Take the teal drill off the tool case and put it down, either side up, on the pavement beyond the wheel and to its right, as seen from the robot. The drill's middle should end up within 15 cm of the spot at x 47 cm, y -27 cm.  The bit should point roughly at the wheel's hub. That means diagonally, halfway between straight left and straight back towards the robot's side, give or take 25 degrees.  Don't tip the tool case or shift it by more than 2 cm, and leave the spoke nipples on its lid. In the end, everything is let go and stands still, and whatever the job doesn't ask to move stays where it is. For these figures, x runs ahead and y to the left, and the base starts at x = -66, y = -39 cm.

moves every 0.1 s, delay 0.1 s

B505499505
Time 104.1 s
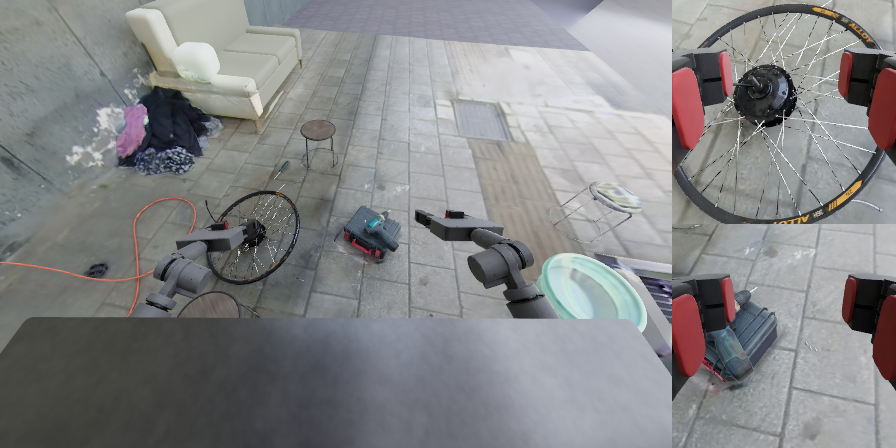C554 R603685395500565576600501500106e612632246 L396704396499565576600499502106e392634242 E500554

R504498502 L502505497 B510499508
R505497502 L501505497 B514498511
R503499502 L501504497 B518497513
R502499501 L501503497 B520497514
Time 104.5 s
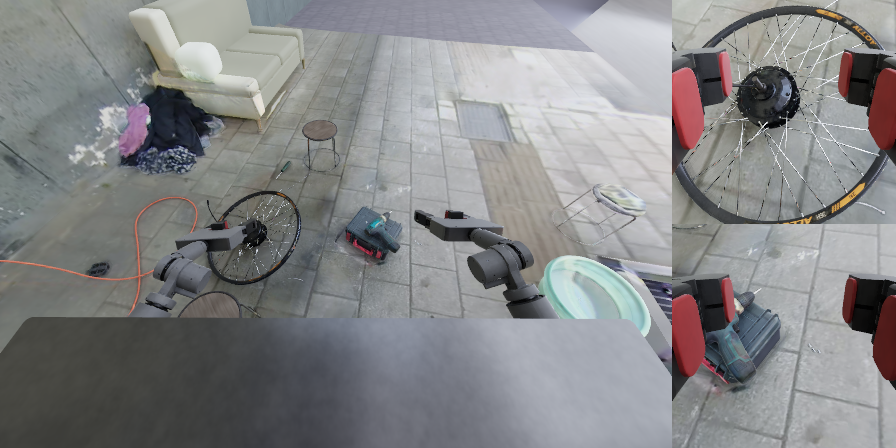C554 R603685395500565576600501500106e613632246 L396703396499565576600499502106e392634242 E500554

R502499501 L501503498 B520497514
L501504498 B521497514
L501504498 B521497514
L501503498 B520496514
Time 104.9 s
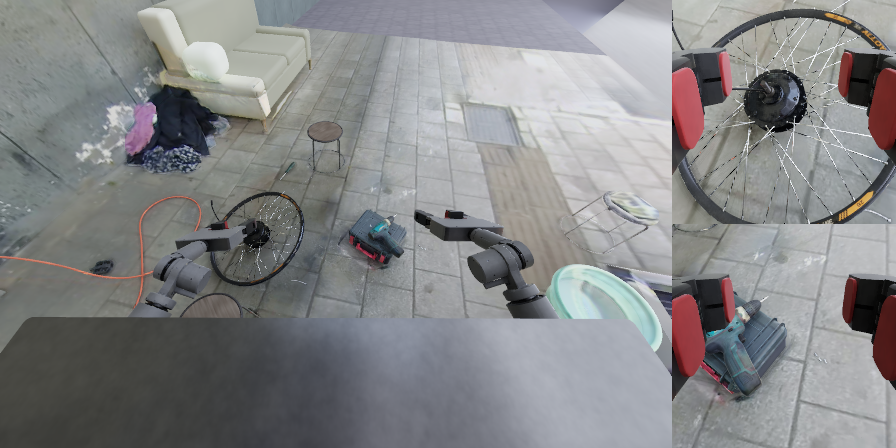C554 R603685395500565576600501500106e613632246 L396703396499565576600499502106e392634242 E500554

L501503498 B520496515
L501503498 B520496515
L501503498 B520496515
L501504498 B521497514
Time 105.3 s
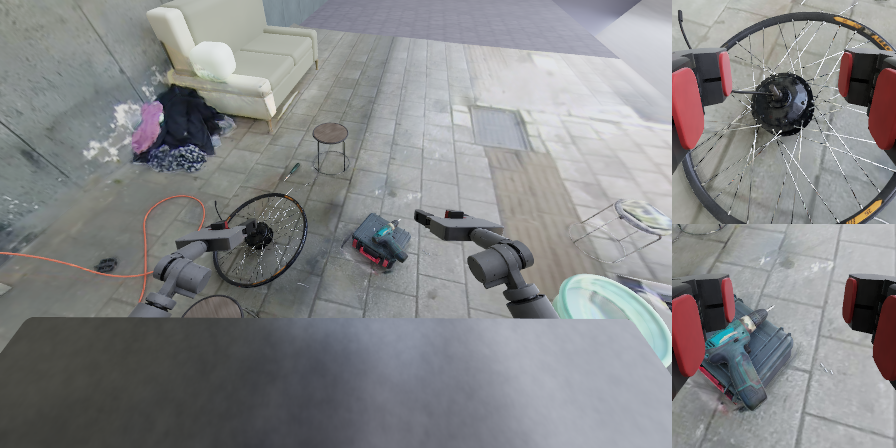C554 R603685396500565576600501500106e612632246 L396703396499565576600499502106e392634242 E500554

L501504498 B521497514
L501503497 B521497514
L501503498 B520497514
L501503498 B520496515
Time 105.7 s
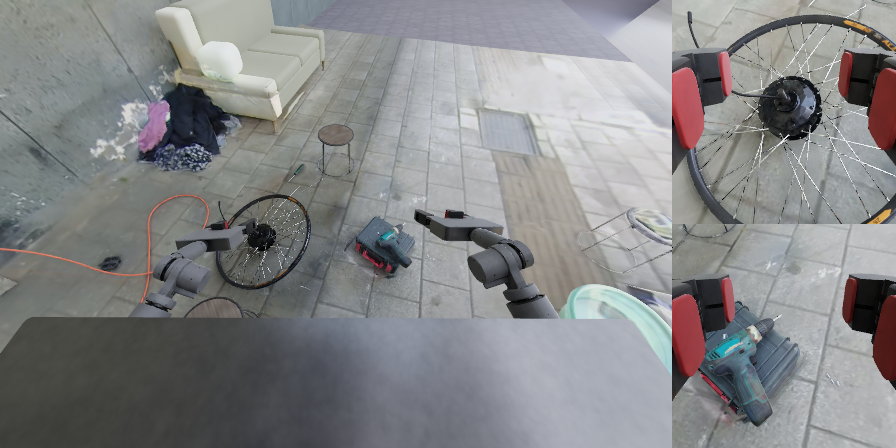C554 R603685396500565576600501500106e613632246 L396704396499565576600499502106e392634242 E500554

L501503498 B520496515
L501504498 B520496514
L501504498 B520496514
L501503498 B520496514
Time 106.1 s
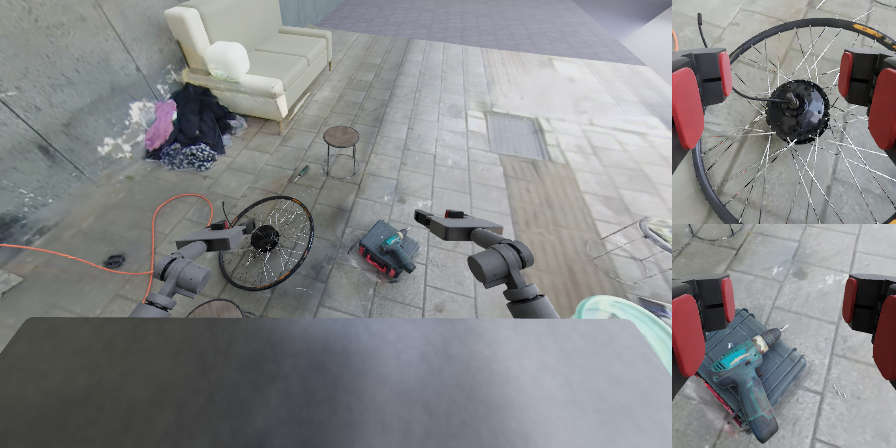C554 R603685396500565576600501500106e612632246 L396704396499565576600499502106e392634242 E500554

L501503497 B520497514
L501503498 B520497515
L501504498 B521497515
L501503498 B521497515
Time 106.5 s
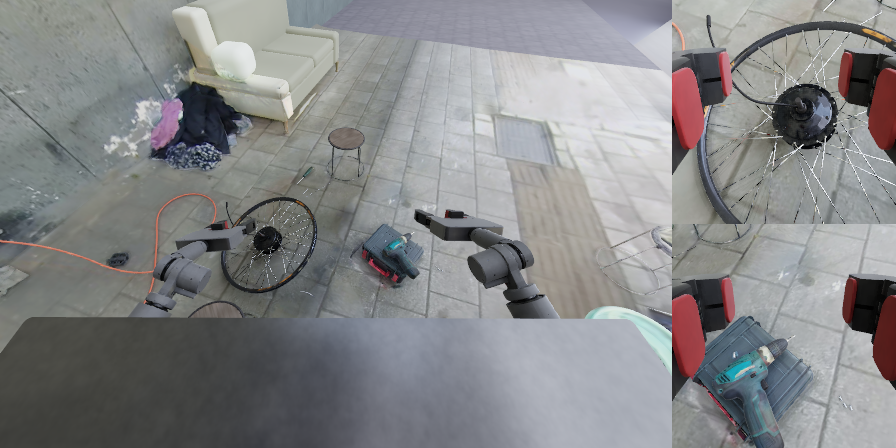C554 R603685396500565576600501500106e613632246 L396704396499565576600499502106e392634242 E500554

L501503498 B521497514
L501504497 B521497514
L501504498 B520497514
L501503498 B520497514
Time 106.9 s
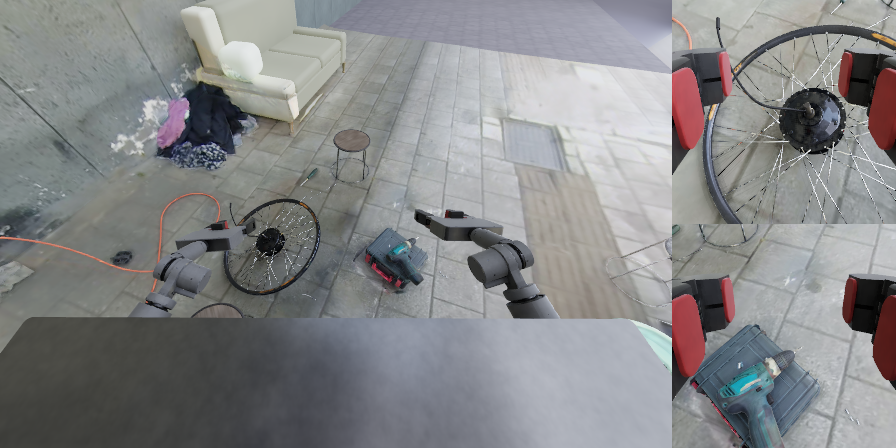C554 R603685396500565576600501500106e612632246 L396704396499565576600499502106e392634242 E500554

L501503498 B520497515
L501504498 B520497515
L501503497 B521497515
L501503497 B521497515
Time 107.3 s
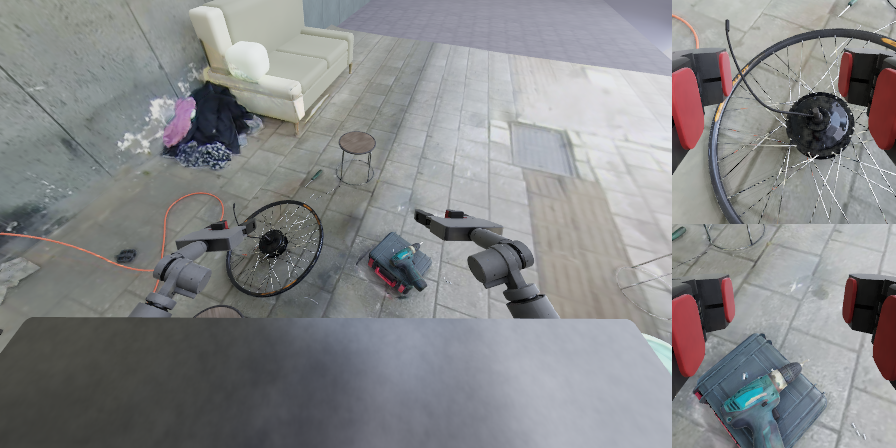C554 R603685396500565576600501500106e612632246 L396704396499565576600499502106e392634242 E500554

L501504498 B521498514
L501503498 B521498514
L501503498 B521498514
L501503498 B520498514
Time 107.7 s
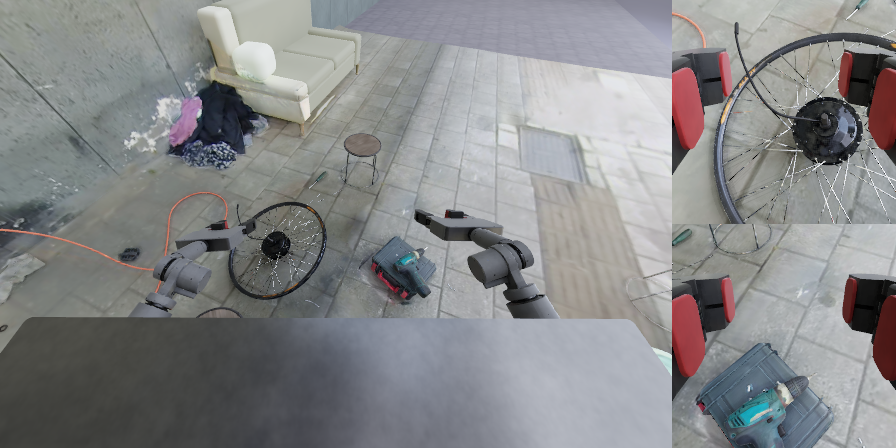C554 R603685396500565576600501500106e613632246 L396703396499565576600499502106e392634242 E500554

L501503498 B520498514
L501504498 B520498514
L501504498 B520498514
L501503498 B521498515
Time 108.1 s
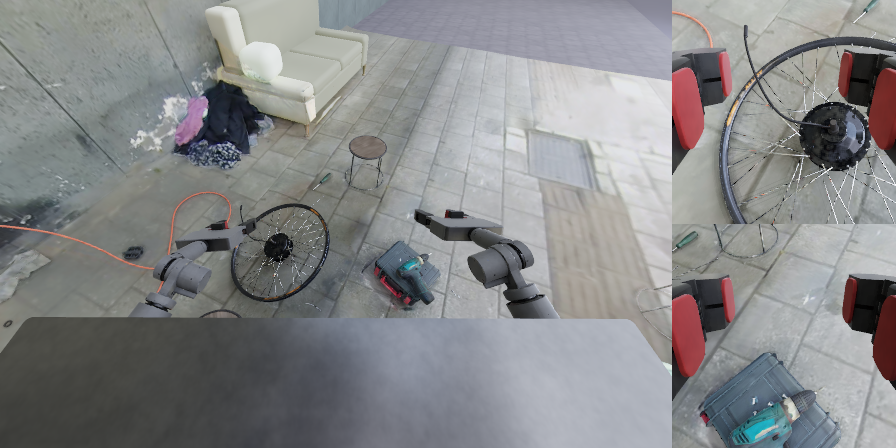C554 R603685396500565576600501500106e612632246 L396703396499565576600499502106e392634242 E500554

L501503498 B521498515
L501503498 B516499511
L501503498 B511500507
L501504497 B506500504
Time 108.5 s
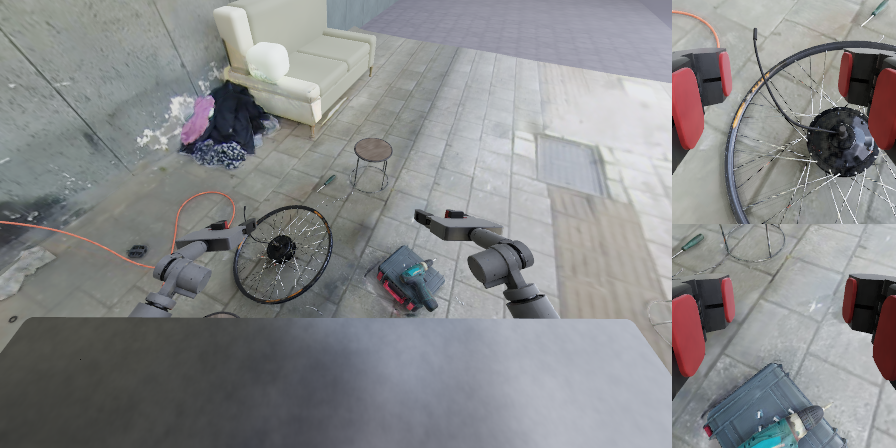C554 R603685396500565576600501500106e613632245 L396703396499565576600499502106e392634242 E500554

L501504497
L501503498
L501503498
L501503498
R500501499e500500500 L501504498
R500503499499502502500e500500500 L501504498
R500505498499504504500e499500502 L500502499
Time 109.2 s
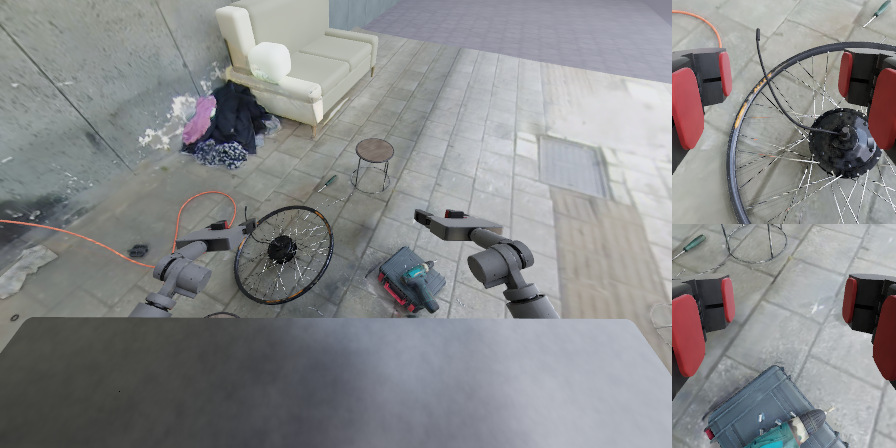C554 R603685396500565576600502498106e612632246 L396704396499565576600499502106e392634242 E500554

R501508497498505505500e499500501 L500502498
R502511496497506507500e499500503 L501502498
R502514495496508509500e499500504 L501502499
R501515495496510510500e499500505 L500502499
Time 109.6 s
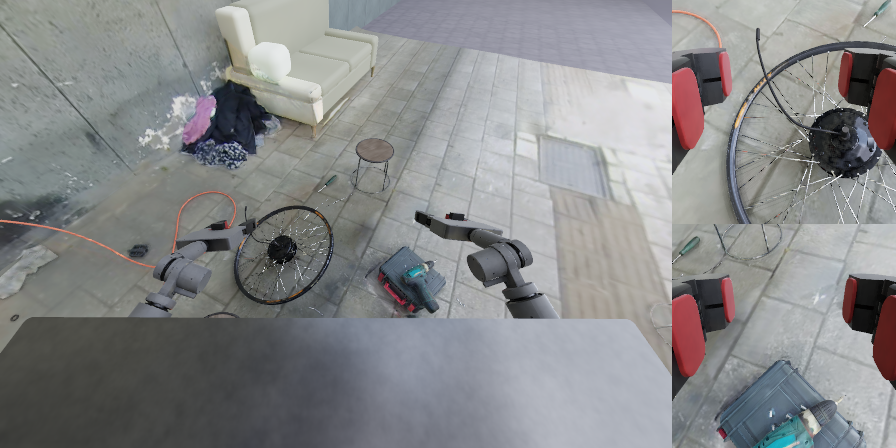C554 R604689394501568573599511489106e612632247 L396704396499565576600499502106e392634242 E500554

R502516494496512511500e499499505 L500502499
R502517492495513513500e499499505 L501502498
R502519491494515514500e499499506 L501502499
R502521490494516514500e499499507 L501502499
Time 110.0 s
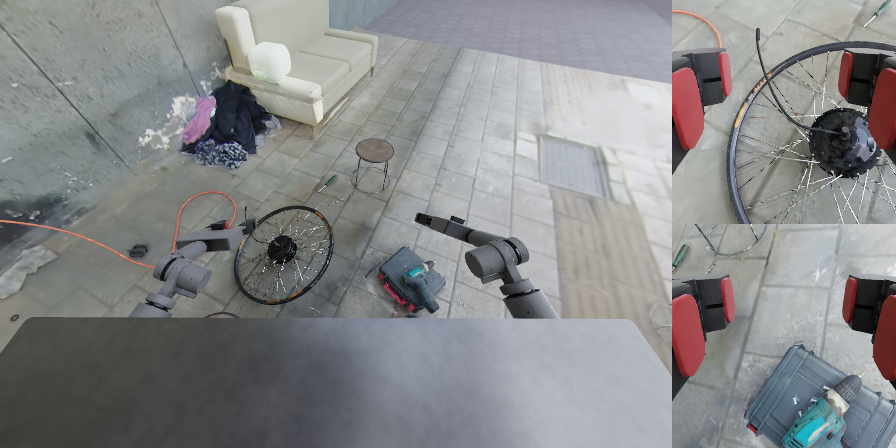C554 R605697391501574567591528468106e612631249 L396704396499565576600499502106e392634242 E500554

R502521489494517514500e499499506 L501502499
R501521488494518515500e498499506 L501502498
R501522487493520515500e498499507 L500502498
R501523485493521515500e498499508 L500502499
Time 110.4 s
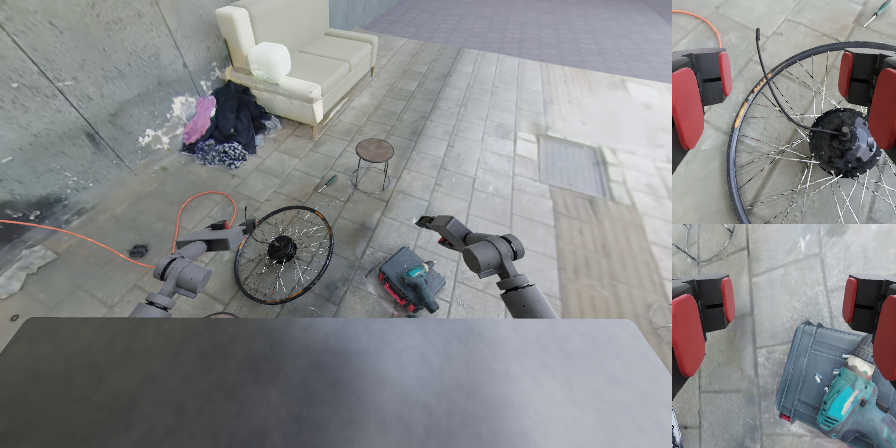C554 R606706386502580559571541442106e611631252 L396704396499565576600499502106e392634242 E500554

R501522484493522515500e499499507 L501502499
R500522484493523515500e498498508 L501502499
R500521483493524515500e498498509 L501502499
R500520482492524514500e498498509 L500502499
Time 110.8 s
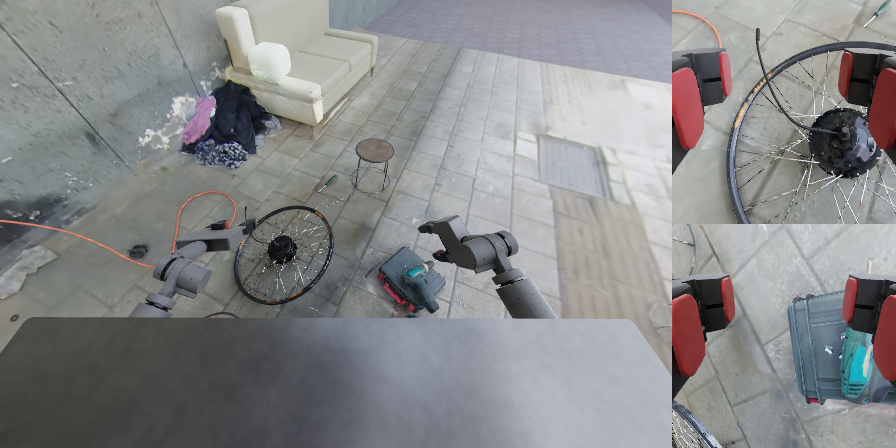C554 R606716379502587550536546419106e611630255 L396704396499565576600499502106e392634242 E500554

R499520481492524513500e498498510 L500502498
R498519481493525513500e498498508 L500502499
R499518481493525512500e498498508 L501502499
R499517480492525511500e498497510
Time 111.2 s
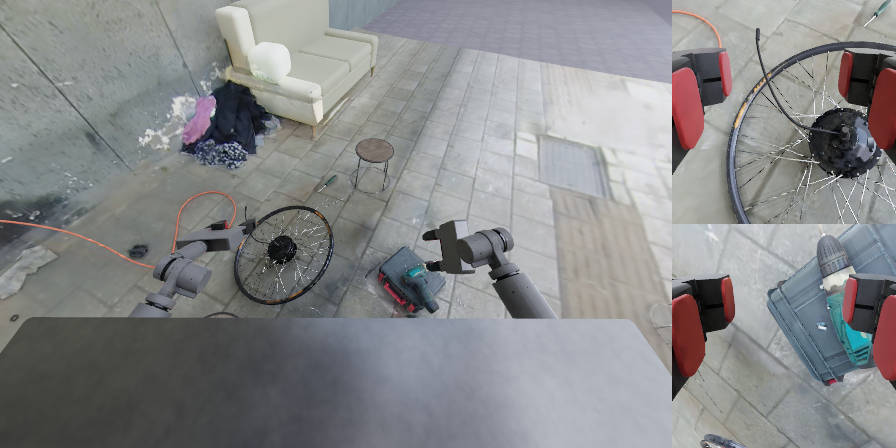C554 R606724370501592539496539408106e610629258 L396704396499565576600499502106e392634242 E500554

R497515480492525510500e498497509
R497514480493525509500e499498508
R497513480493524509500e499498507
R497512480493523508500e498498508
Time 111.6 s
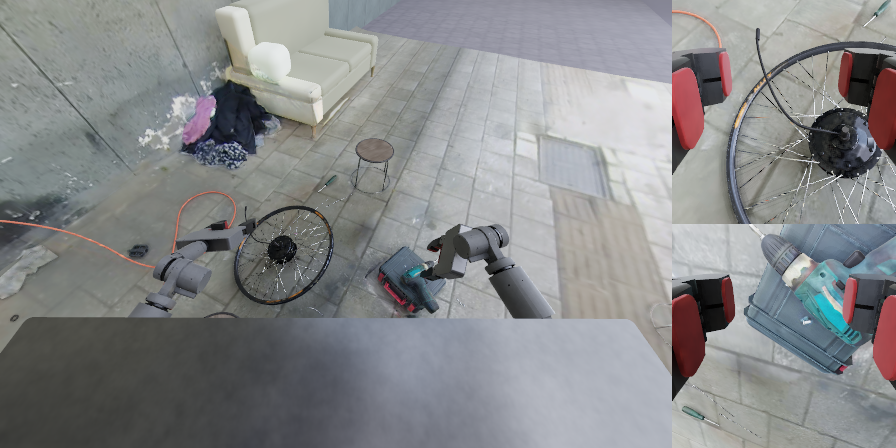C554 R605730362500596528457525413106e609628262 L396704396499565576600499502106e392634242 E500554

R497510481493523507500e498497508
R496509481493522506500e498497508
R497508483493520505500e498497507
R497507484494519504500e499498507
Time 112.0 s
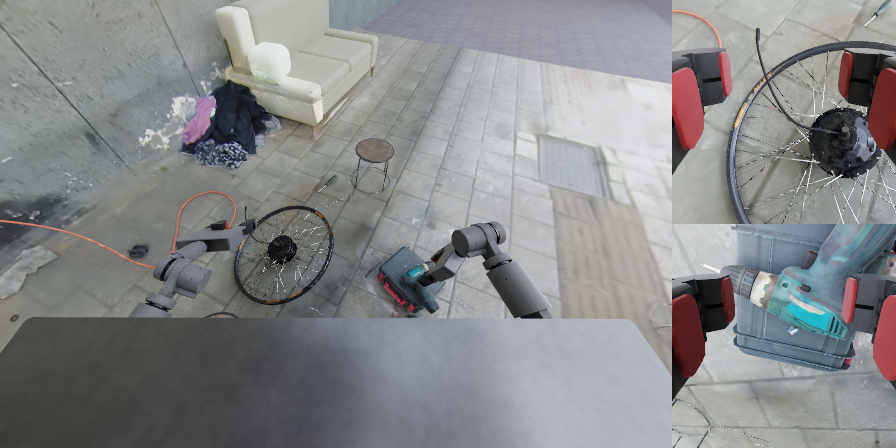C554 R604734354499598518429512430106e608628265 L396704396499565576600499502106e392634242 E500554

R497506485495518504500e499498504
R497505485495517503500e499499504
R497504487495515502500e499498505
R497504489496512502500e499498504
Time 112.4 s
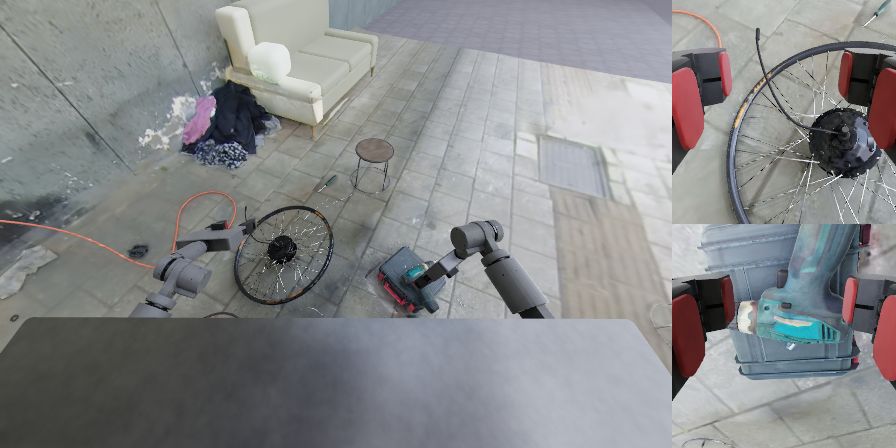C554 R603736347498599510414504450106e608627267 L396704396499565576600499502106e392634242 E500554

R498503491497510502500e499499503
R498502493497508501500e499499502
R498501495498506501500e500499502
R499500498499503501500e500500500
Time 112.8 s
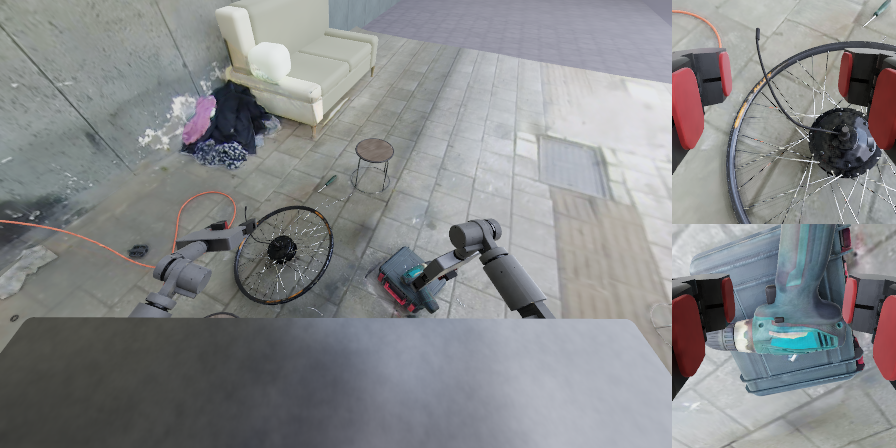C554 R602737344497600507408500460106e608626268 L396704396499565576600499502106e392634242 E500554

Re500500500
hold
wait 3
R499506499
R498512499
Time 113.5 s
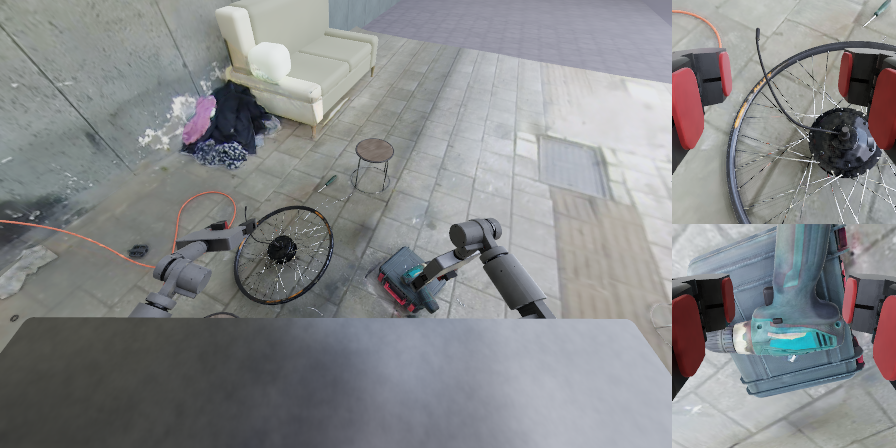C554 R602738344497600506408500461106e607626268 L396704396499565576600499502106e392634242 E500554

R497514500
R498512500500501500500
R499508500
R499508500
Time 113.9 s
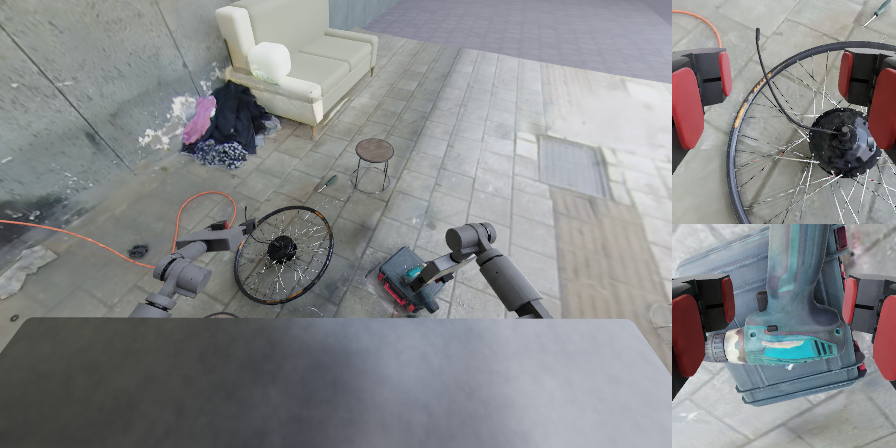C554 R601743344497600506407499462106e607626268 L396704396499565576600499502106e392634242 E500554

R498509499
R498508499
R499507500
R500507500
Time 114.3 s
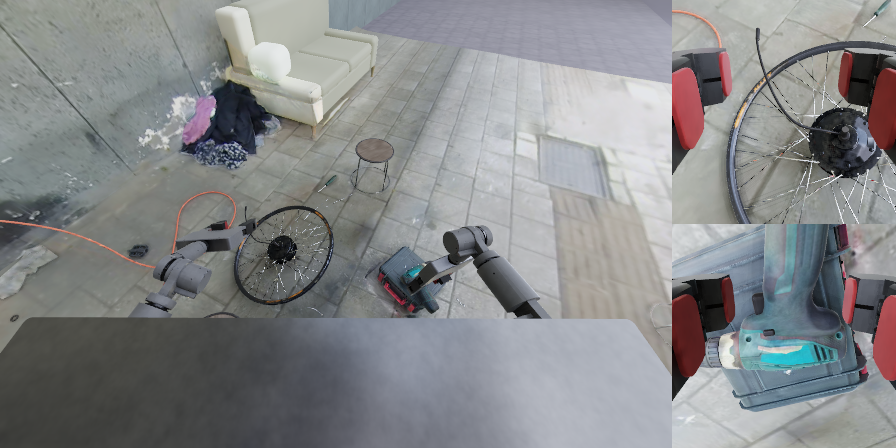C554 R600746343497600506407499462106e606626269 L396704396499565576600499502106e392634242 E500554

R499507500
R499506500
R499505500
R500503500
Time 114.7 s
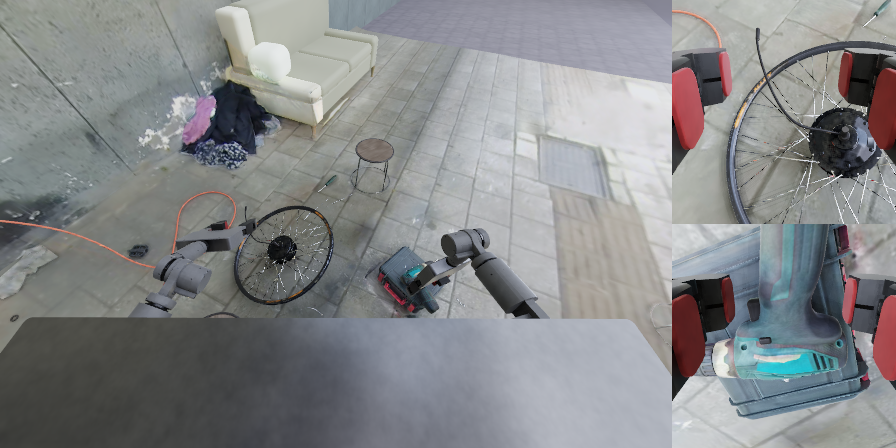C554 R600749343497600506407499462106e606626269 L396704396499565576600499502106e392634242 E500554

R500503501
R500503502
R499503502
R499503502
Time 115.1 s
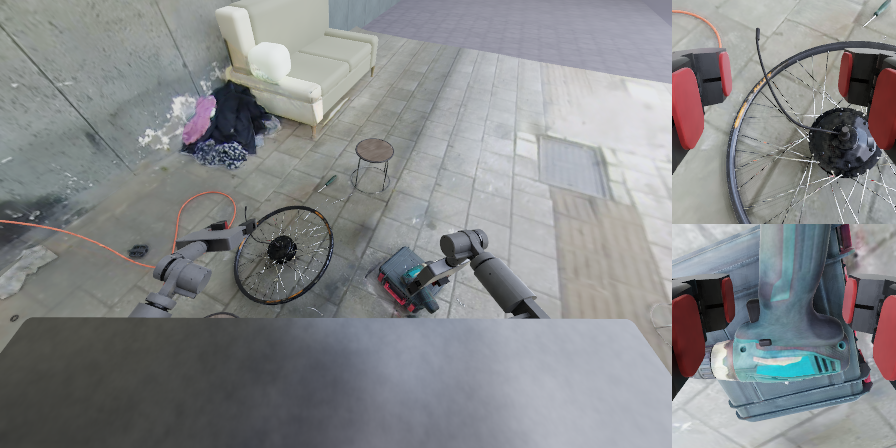C554 R600750344497600506407499462106e606626269 L396704396499565576600499502106e392634242 E500554

R500503502
R500503502
R500503502
R499503502
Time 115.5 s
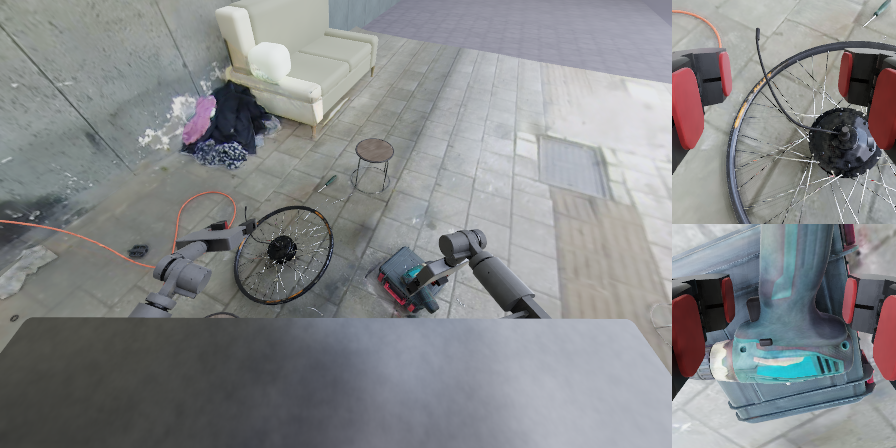C554 R600752344497600506407499462106e605625271 L396704396499565576600499502106e392634242 E500554

R499503502
R499503502
R500503502
R500502502e504500500
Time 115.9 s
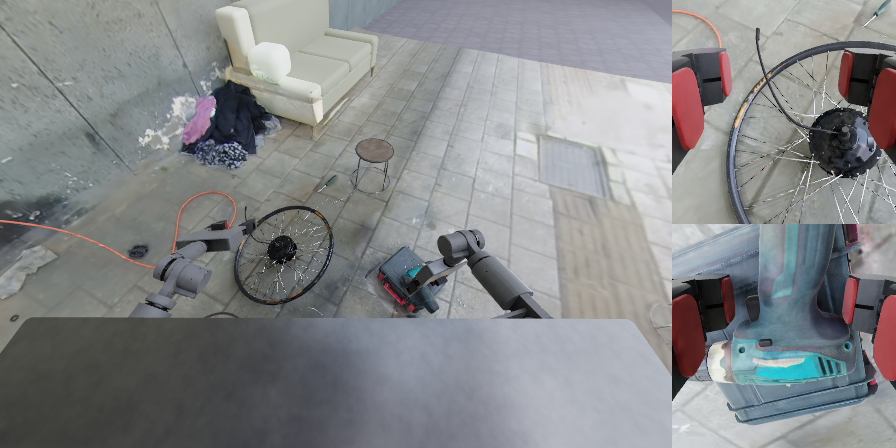C554 R600753345497600506407499462106e605625272 L396704396499565576600499502106e392634242 E500554

hold
hold
hold
hold
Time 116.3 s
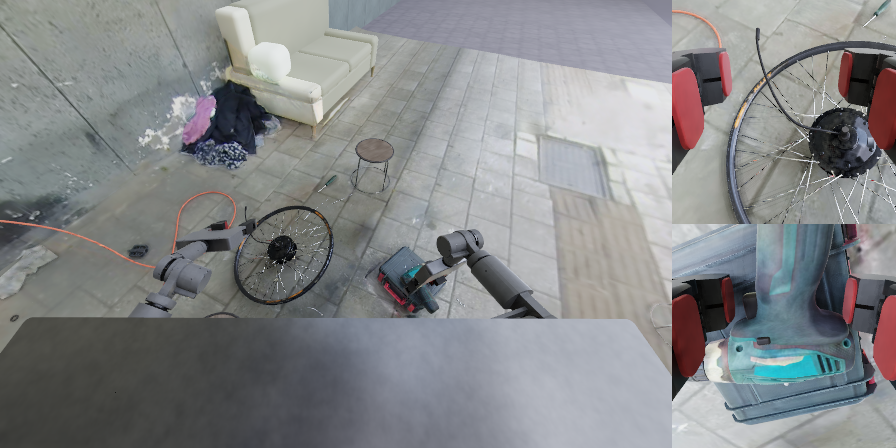C554 R599753345497600506408499462106e606624272 L396704396499565576600499502106e392634242 E500554

R500501500501501500491
R500501499501501500491
R501500499500500500481
R500500500500499500481
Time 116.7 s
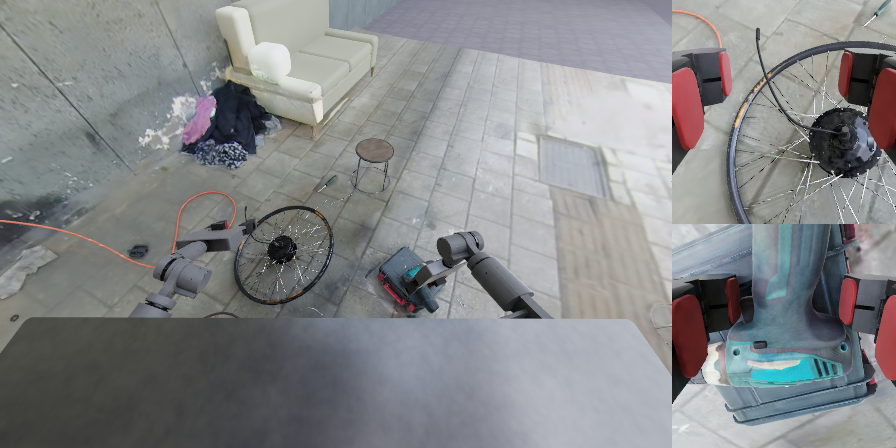C554 R599753344497600506407499463076e606625271 L396704396499565576600499502106e392634242 E500554

R500500501500500499481
R500500500500500500481
R501500500500500500481
R500499501500500500481
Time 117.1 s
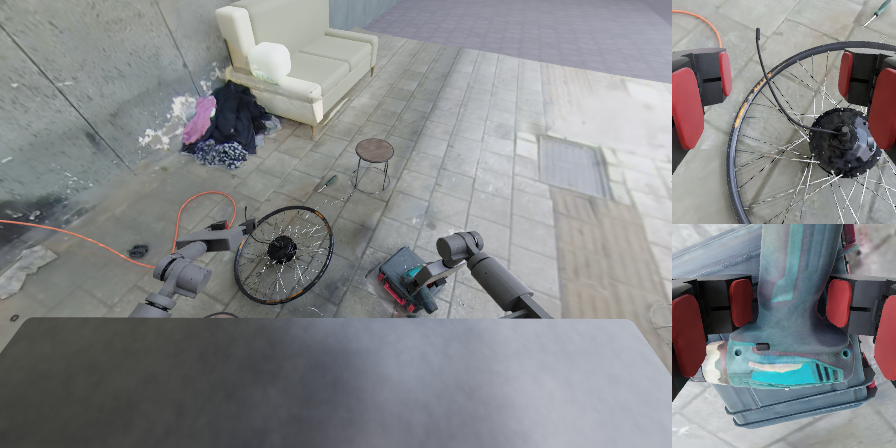C554 R599754344497600506407499463053e606625271 L396704396499565576600499502106e392634242 E500554

R500500500500500500481
R500500501500500500481
R499500501500499500491
R500500501500499500491
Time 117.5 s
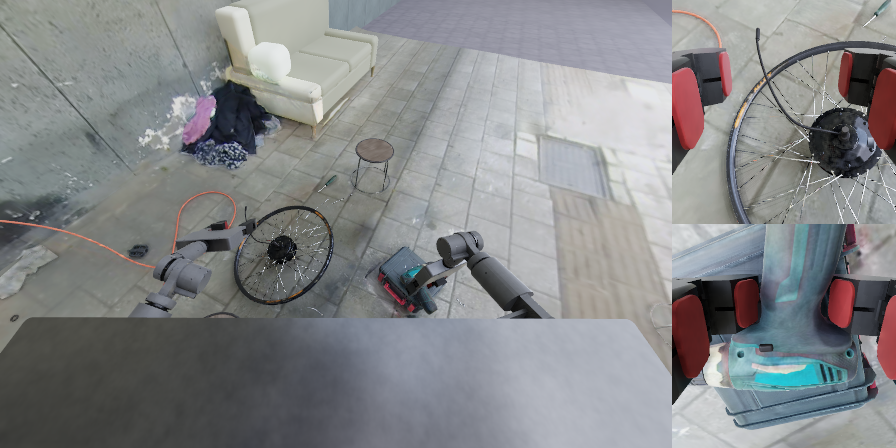C554 R600754344497600505407499463047e606625271 L396704396499565576600499502106e392634242 E500554

R500499501500500500491
R499499501
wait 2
R500494501
R500488501
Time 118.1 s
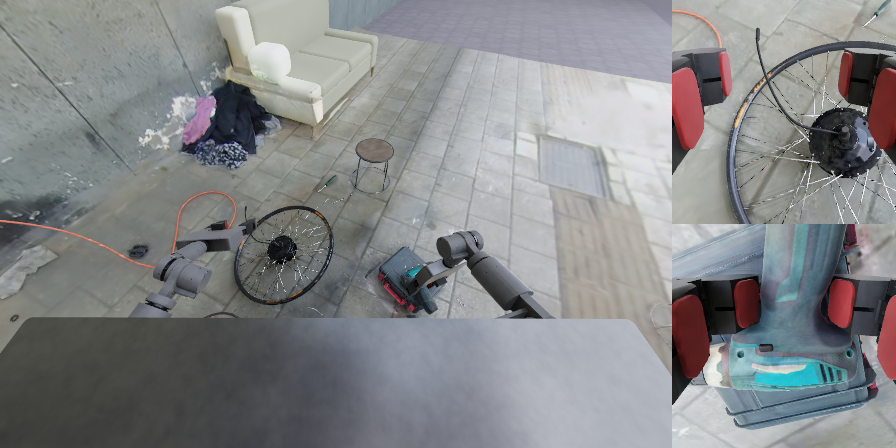C554 R599753344497600505407499463047e606625271 L396704396499565576600499502106e392634242 E500554

R500486501
R501486500
R500486500
R500486499
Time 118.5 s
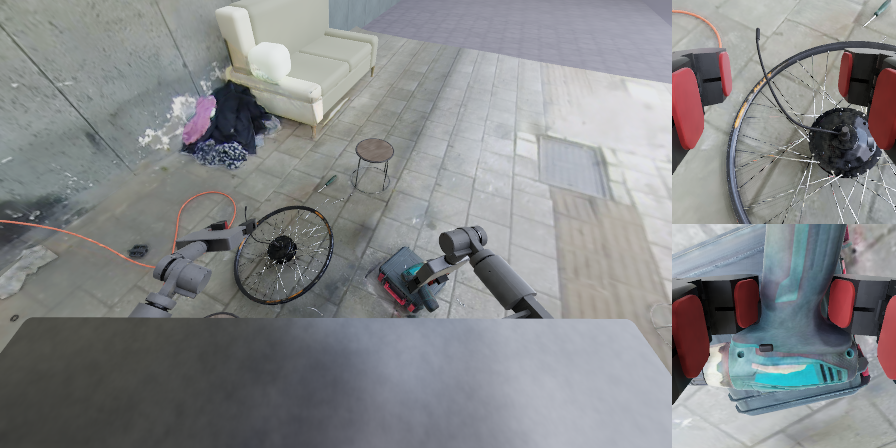C554 R599747344497600505407499462047e606625270 L396704396499565576600499502106e392634242 E500554

R500486500
R501487499
R501486499
R500486500
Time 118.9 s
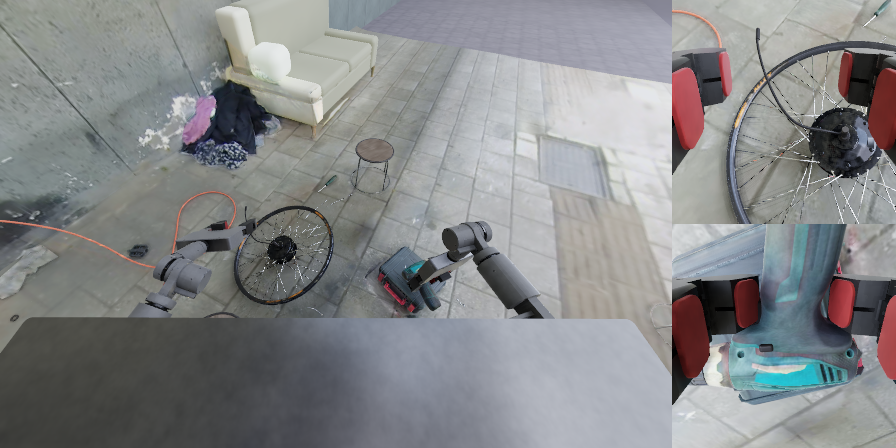C554 R599741344497600506407499462047e607625270 L396704396499565576600499502106e392634242 E500554

R500492500
R500498500
hold
hold
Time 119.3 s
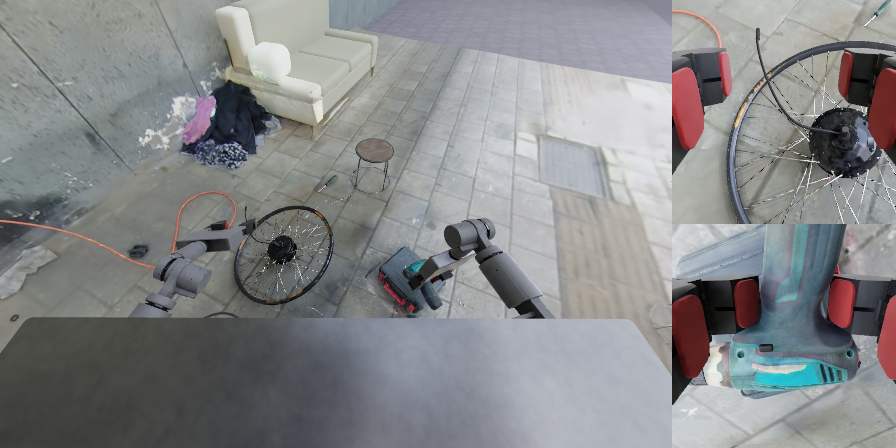C554 R599739344497600505407499462047e607626271 L396704396499565576600499502106e392634242 E500554

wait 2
B507499505
B511497511
B515495515
B518493519
B519492520
B519491521
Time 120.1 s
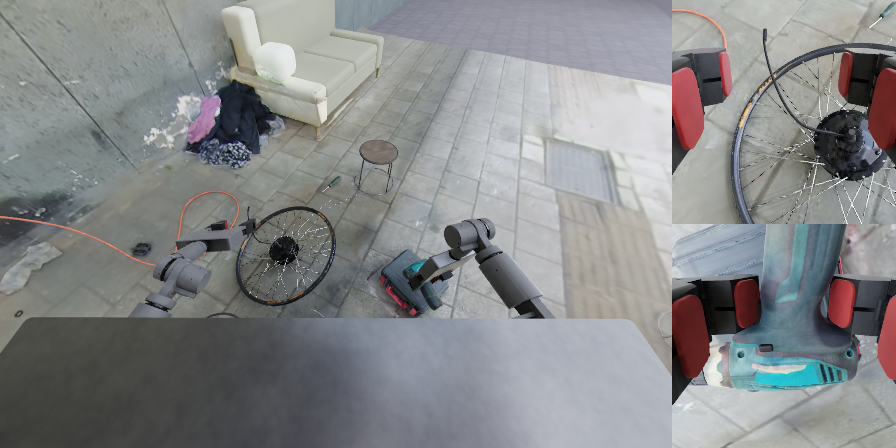C554 R599739344497600505407499462047e607626269 L396704396499565576600499502106e392634242 E500554

B519491521
B519491521
B519491521
B519491521
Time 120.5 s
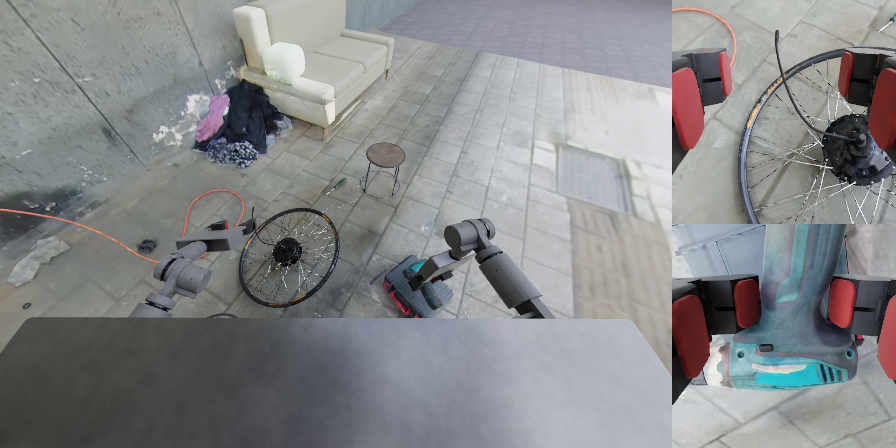C554 R599739344497600505407499462047e607626269 L396704396499565576600499502106e392634242 E500554

B519491521
B519491521
B519491522
B519491522
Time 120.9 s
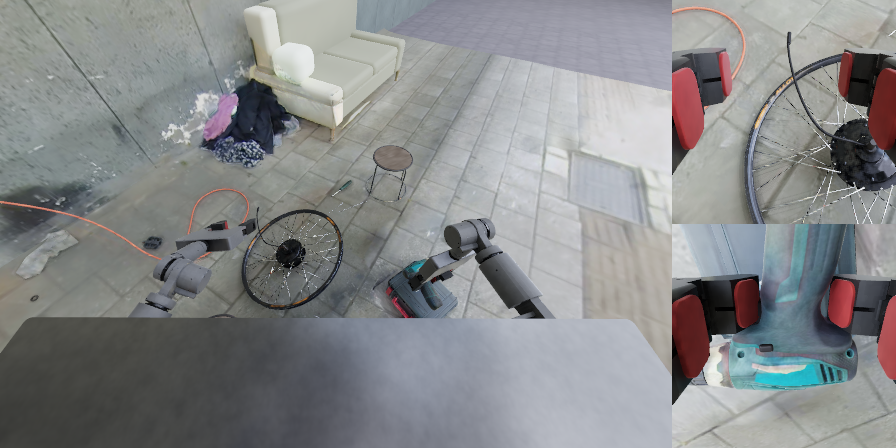C554 R599739344497600505407499462047e607626269 L396704396499565576600499502106e392634242 E500554

B519491522
B518491521
B518491521
B518491521
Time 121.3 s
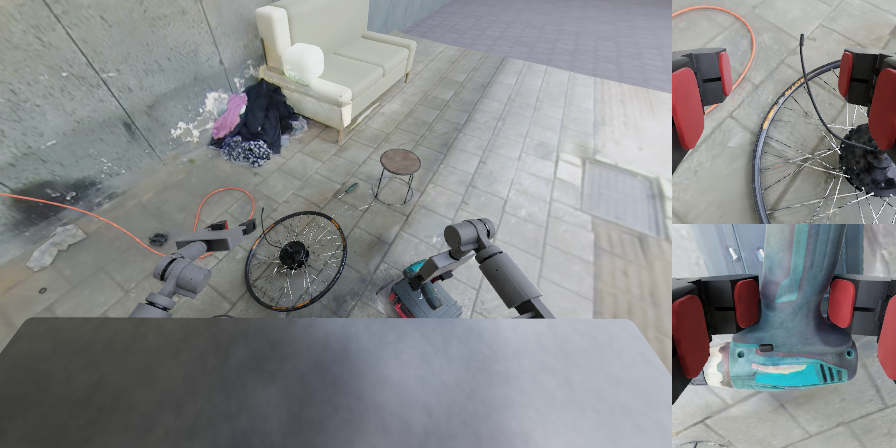C554 R599739344497600505407499462047e607626270 L396704396499565576600499502106e392634242 E500554

B518491521
B519491521
B519491522
B519491521
